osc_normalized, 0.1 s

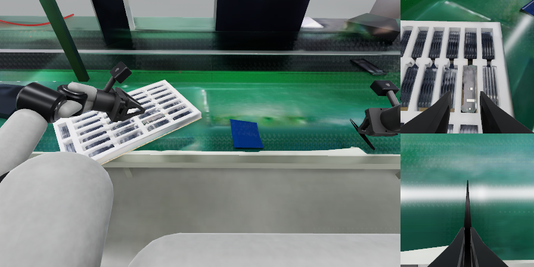R 475 -417 56, 50 -1 -87, -1 -100 0, 6. L 537 242 83, 49 -65 -59, -80 -60 -1, 31. Base. Camera 64 59 457, 70 0 -72, 0 -100 1

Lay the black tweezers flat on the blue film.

[-0.001, 0.085, 0.005, 0.008, 0.007, 0.019, 0.95, -0.008, 0.024, 0.059, 0.004, -0.006, -0.001, 0.28, 0.000, 0.000, 0.000]
